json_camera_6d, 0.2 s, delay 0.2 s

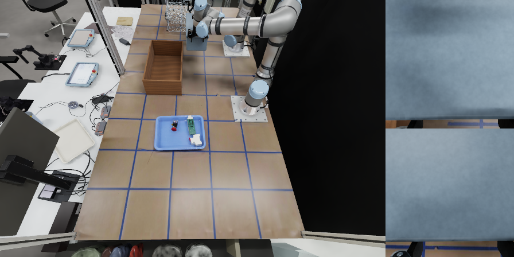R 28 -966 1430, -3 75 66, -100 0 -4, 88. L 34 -670 1263, -4 20 98, 100 0 4, 88. Camera 999, 4 -50 -86
{"right": {"position": [0.028, -0.966, 1.430], "rotation": [0.033, 0.657, -0.753, -0.999, 0.001, -0.044], "gripper": 0.088}, "left": {"position": [0.034, -0.670, 1.263], "rotation": [-0.009, -0.980, 0.200, 0.999, -0.001, 0.040], "gripper": 0.088}}

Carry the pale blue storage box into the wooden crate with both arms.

{"right": {"position": [0.006, -0.951, 1.398], "rotation": [0.025, 0.652, -0.758, -0.999, -0.009, -0.040], "gripper": 0.088}, "left": {"position": [0.007, -0.660, 1.232], "rotation": [0.003, -0.981, 0.193, 0.999, 0.011, 0.041], "gripper": 0.088}}
